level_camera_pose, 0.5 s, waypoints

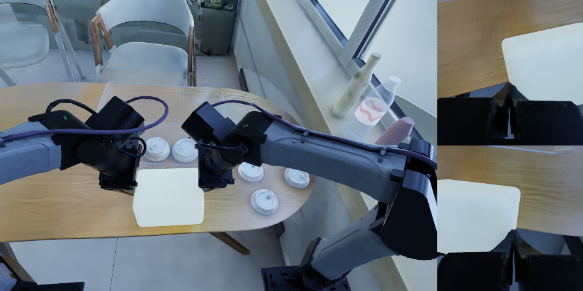R 34 559 337, -21 91 35, 97 17 16, 0. L -133 567 322, 23 91 33, 97 -21 -9, 0. Camera 679, 9 76 64, 99 -12 0
R509640334479591535597517516000 L467642330523591533597479491000

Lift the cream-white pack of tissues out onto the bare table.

R508642338474586543597521515000 L465643335523586546597478492000
